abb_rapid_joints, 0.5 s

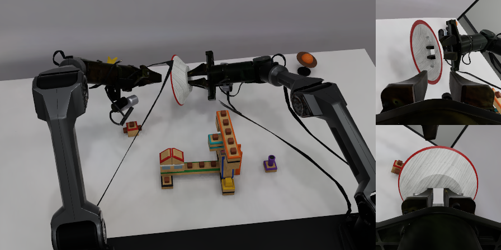R joints 12 163 -130 90 56 31, 546 37 122, 22 94 -26, 84 -5 54, 17. L joints 1 130 -89 -73 60 -108, 489 139 182, 31 -83 -46, -57 -55 61, 31. Camera -489 151 1047, 68 -7 -73, -11 -99 0
T_ROB_R: MoveAbsJ [12.1,162.8,-129.5,90.3,56.2,31.3], vmax, fine, tool0;
T_ROB_R: g_MoveTo 17.0;
T_ROB_L: MoveAbsJ [1.0,130.3,-89.5,-73.3,59.7,-107.7], vmax, fine, tool0;
T_ROB_L: g_MoveTo 31.3;

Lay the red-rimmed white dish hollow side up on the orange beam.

T_ROB_R: g_MoveTo 27.3;
T_ROB_L: MoveAbsJ [0.0,133.5,-92.4,-77.5,60.9,-109.4], vmax, fine, tool0;
T_ROB_L: g_MoveTo 30.2;
